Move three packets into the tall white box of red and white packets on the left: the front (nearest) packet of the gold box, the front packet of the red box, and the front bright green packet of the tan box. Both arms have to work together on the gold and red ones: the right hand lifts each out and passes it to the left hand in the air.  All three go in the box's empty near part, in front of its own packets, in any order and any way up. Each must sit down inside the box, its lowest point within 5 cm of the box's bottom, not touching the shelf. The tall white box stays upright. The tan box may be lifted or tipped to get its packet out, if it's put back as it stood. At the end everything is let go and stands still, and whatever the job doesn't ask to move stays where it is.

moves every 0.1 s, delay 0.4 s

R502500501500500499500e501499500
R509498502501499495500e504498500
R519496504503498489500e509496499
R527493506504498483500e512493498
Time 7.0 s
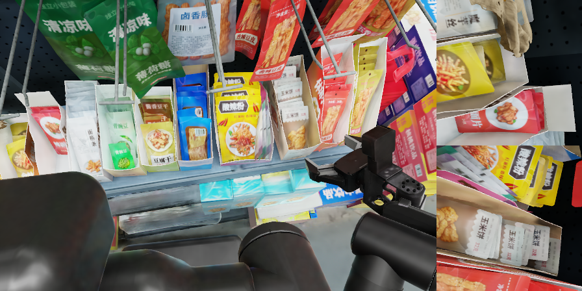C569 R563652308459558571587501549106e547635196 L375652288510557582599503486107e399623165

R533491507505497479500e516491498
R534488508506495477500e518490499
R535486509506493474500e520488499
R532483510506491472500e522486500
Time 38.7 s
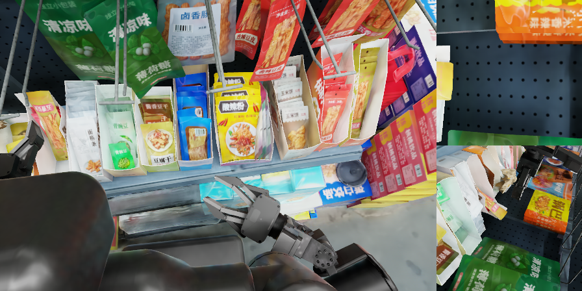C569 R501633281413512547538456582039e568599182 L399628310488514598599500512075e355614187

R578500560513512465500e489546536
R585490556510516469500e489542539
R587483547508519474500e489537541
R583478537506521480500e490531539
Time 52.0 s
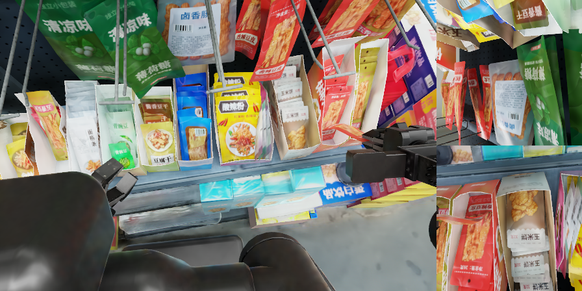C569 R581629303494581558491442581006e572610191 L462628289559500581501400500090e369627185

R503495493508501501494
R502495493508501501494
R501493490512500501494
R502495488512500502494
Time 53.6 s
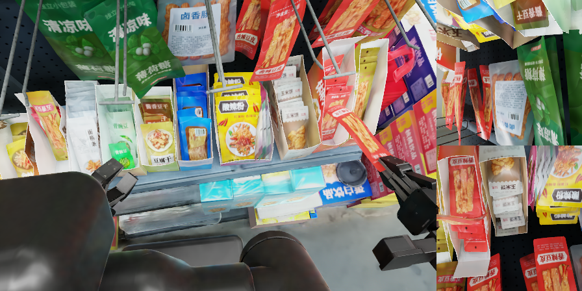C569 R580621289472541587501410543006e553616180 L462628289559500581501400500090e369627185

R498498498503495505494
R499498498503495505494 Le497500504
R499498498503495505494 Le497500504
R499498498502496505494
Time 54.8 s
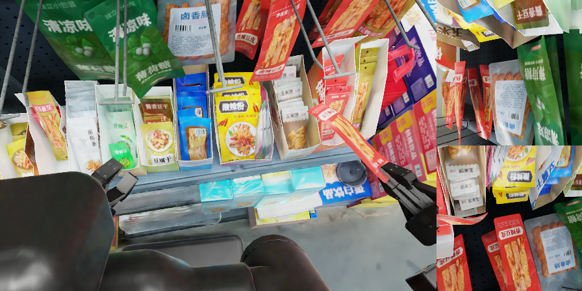C569 R578618284448523583512406533006e563610183 L462628289559500581500400500090e368627186

hold
hold
hold
R495501502499499502494e502498500
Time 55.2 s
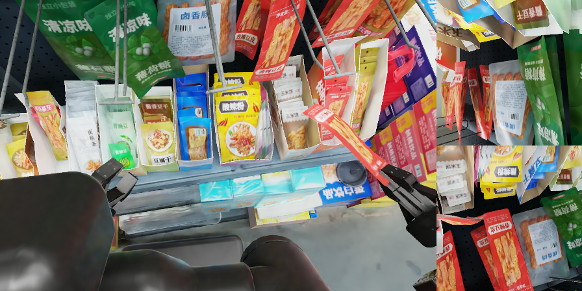C569 R577618283443517580515406531006e566609185 L462628289559500581500400500090e368627186

R481505507496496507494e503494498
R460511512492493514494e504488496
R441517513488490520494e504483494
R426521508484490526494e505478493
R415522501481491530494e504475492
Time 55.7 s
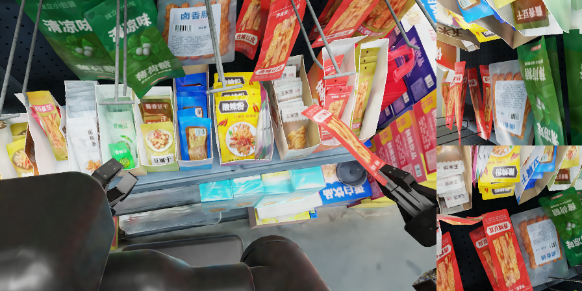C569 R575618284441517579518407533006e566608184 L462628289559500581500400500090e368627186

R409520492478493532494e504473492
R410513485475495533494e503471492
R416506480474497531494e503471493
R427499479475500528494e502473495
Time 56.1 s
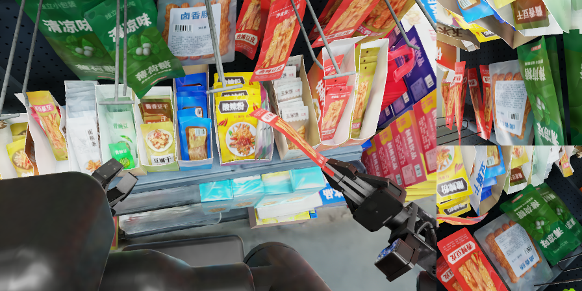C569 R546626288427509568543429556006e568599182 L462628289559500581500400500090e368627186

R441494480478501523494e502476496
R457493484483501517494e501482498
R475494491489501511494e501489499
R490497496495500505494e501496500
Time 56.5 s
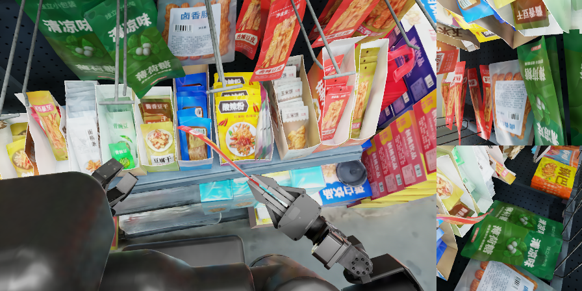C569 R513630280423501564562477575006e569589179 L462628289559500581500400500090e368627186

R498500499
hold
hold
hold
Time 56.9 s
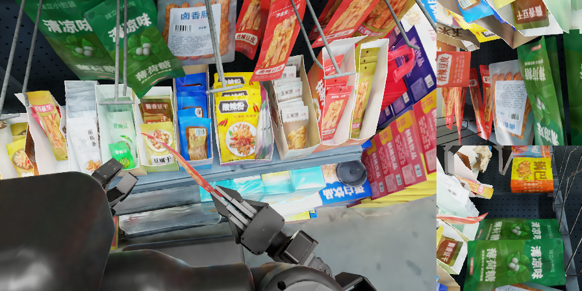C569 R501628276424500565565500576006e570584178 L462628289559500581500400500090e368627186

hold
L506503509e509511505
L521506530e532534517
L535500547e551549531
L532491541e545540532
L516490520e521517518
L504496505
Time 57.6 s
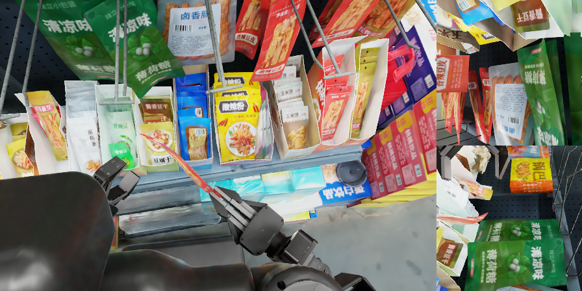C569 R501628276424500565565500576006e570584178 L465631294559502581501400502090e373632189

hold
hold
hold
L501499500500501499460
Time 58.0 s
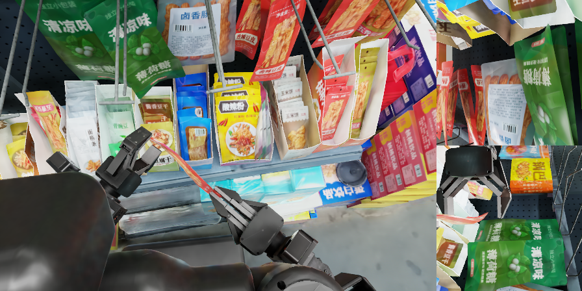C569 R501628276424500565565500576006e570584178 L473629305559500581501400500090e384643197

L500499500500501499460
L499499500500500500460
L500500500500500500460
L500500500500500500460
L500499500500500500460
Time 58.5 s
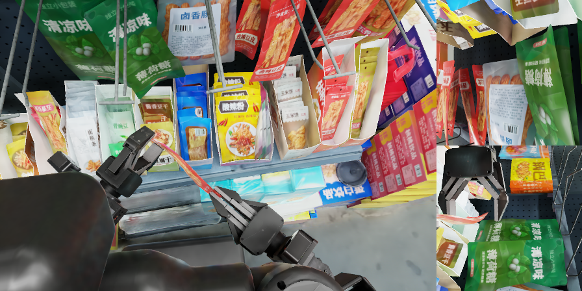C569 R501628276424500565565500576006e570584178 L473629305559500581500400500060e384643197

L500499500500500500460
L500499500500500500460
hold
hold
